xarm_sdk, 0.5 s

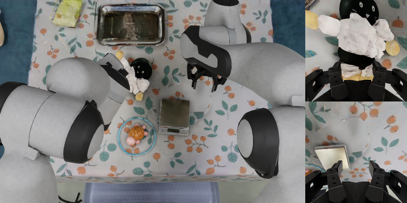R 477 -161 120, -37 5 -93, -12 -99 0, 52. L 494 135 29, 24 -24 -94, -70 -71 0, 53. Camera -1 -19 1278, 34 2 -94, 6 -100 0
right.set_servo_cartesian([476.9, -161.2, 119.6, -179.7, 22.2, -7.1])
right.set_gripper_position(521)
left.set_servo_cartesian([493.8, 135.5, 29.4, -180.0, -20.0, -44.6])
left.set_gripper_position(533)

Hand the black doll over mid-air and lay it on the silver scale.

right.set_servo_cartesian([480.1, -99.5, 145.2, -179.7, 22.0, -7.1])
right.set_gripper_position(518)
left.set_servo_cartesian([479.4, 127.8, 66.0, -180.1, -19.5, -48.8])
left.set_gripper_position(146)
